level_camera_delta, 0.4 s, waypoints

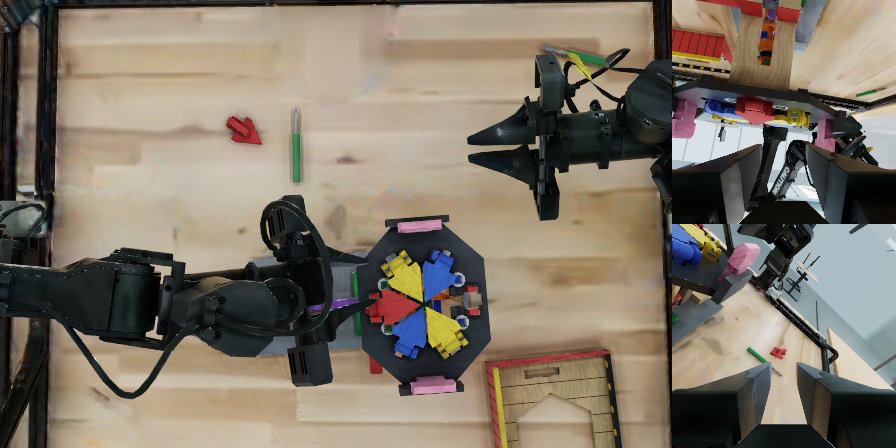R 138 707 121, -98 16 -7, -16 -65 74, 19. L 5 668 -27, 87 49 9, -17 12 98, 38. Camera 870, -3 100 5, 100 3 0

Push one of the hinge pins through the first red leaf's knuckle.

R500500500500500500501 L503509561466473527490
